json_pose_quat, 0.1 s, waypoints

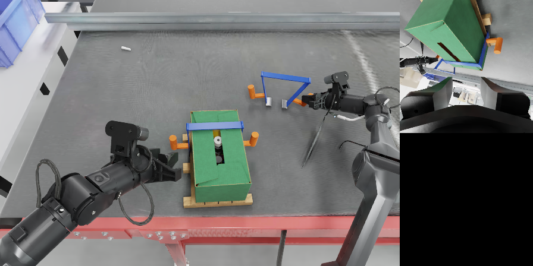R 586 -460 59, 72 43 -54, -35 90 24, 22. L 293 42 245, 62 -53 -58, 46 84 -28, 42. Camera 0 -9 746, 57 -5 -82, -10 -99 -1
{"right": {"position": [0.586, -0.460, 0.059], "rotation": [0.437, -0.104, 0.872, 0.192], "gripper": 0.022}, "left": {"position": [0.293, 0.042, 0.245], "rotation": [0.395, 0.160, 0.874, -0.232], "gripper": 0.042}}

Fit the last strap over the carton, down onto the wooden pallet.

{"right": {"position": [0.568, -0.453, 0.115], "rotation": [0.448, -0.108, 0.866, 0.192], "gripper": 0.000}, "left": {"position": [0.293, 0.041, 0.245], "rotation": [0.393, 0.166, 0.874, -0.233], "gripper": 0.044}}
